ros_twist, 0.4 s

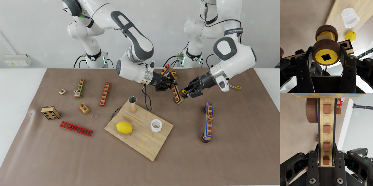R 464 154 174, -6 87 -50, -18 48 86, 32. L 539 198 202, 6 -69 -72, 93 -23 29, 52. Camera 1043 -50 897, -59 1 -81, 1 100 1

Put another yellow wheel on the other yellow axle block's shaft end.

right_twist: {linear: {x: 0.001, y: -0.002, z: -0.003}, angular: {x: 0.00, y: 0.00, z: 0.00}}
right_gripper: {position: 0.000}
left_twist: {linear: {x: 0.001, y: -0.001, z: 0.000}, angular: {x: 0.00, y: 0.00, z: 0.01}}
left_gripper: {position: 0.070}
